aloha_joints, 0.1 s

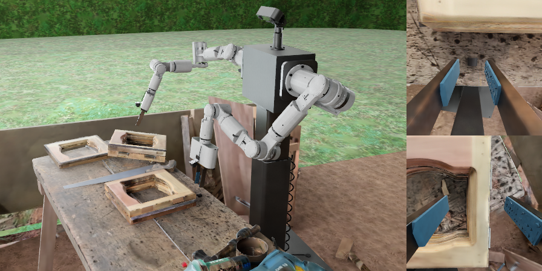R joints -65 13 67 -91 72 69 25, 476 -654 136, 41 -6 -91, -28 -96 -7, 72. L joints -117 -114 162 -79 -10 109 -87, 369 46 66, 16 4 -99, 19 -98 -1, 34. Camera 944 1679 913, -32 -88 -34, -94 34 0
[-2.036, -1.991, 2.832, -1.376, -0.171, 1.897, -1.523, 0.36, -1.128, 0.232, 1.162, -1.592, 1.253, 1.205, 0.431, 0.77]

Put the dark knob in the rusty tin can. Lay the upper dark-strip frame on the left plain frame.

[-2.040, -1.999, 2.829, -1.361, -0.174, 1.891, -1.519, 0.35, -1.128, 0.233, 1.162, -1.591, 1.253, 1.204, 0.430, 0.76]
